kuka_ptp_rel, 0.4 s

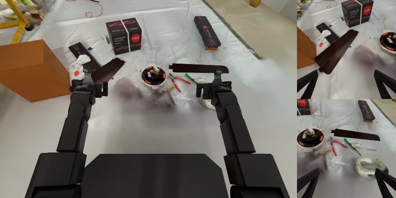R joints -5 9 -1 -86 -1 1 35, 598 -277 367, 82 -8 -56, 0 -99 14, 99. L joints 5 -9 1 85 -1 0 -33, 605 283 370, 84 12 -53, 4 -99 -16, 99. Torso joints 260. Base. Camera 217 26 889, 50 -1 -87, 0 -100 1

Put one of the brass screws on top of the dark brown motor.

R: GRIP(99.2)
SET_base({forward 20.1, left 5.3, turn_left -0.59})
